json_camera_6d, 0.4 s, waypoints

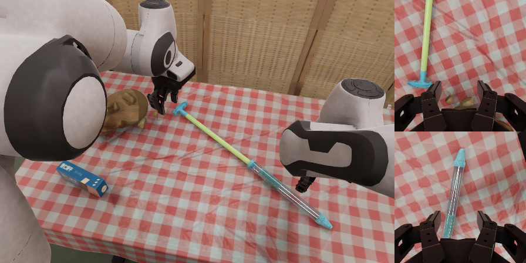R 289 127 736, 1 62 78, -59 64 -50, 55. L -93 -86 880, 1 62 79, -58 64 -50, 55. Camera 811, 0 -63 -78
{"right": {"position": [0.289, 0.127, 0.736], "rotation": [0.808, 0.458, -0.370, -0.589, 0.636, -0.498], "gripper": 0.055}, "left": {"position": [-0.093, -0.086, 0.880], "rotation": [0.818, 0.450, -0.360, -0.576, 0.645, -0.503], "gripper": 0.055}}

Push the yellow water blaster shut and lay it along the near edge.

{"right": {"position": [0.281, 0.146, 0.816], "rotation": [0.702, 0.558, -0.442, -0.712, 0.543, -0.446], "gripper": 0.055}, "left": {"position": [-0.056, -0.119, 1.030], "rotation": [0.703, 0.556, -0.443, -0.711, 0.545, -0.444], "gripper": 0.055}}
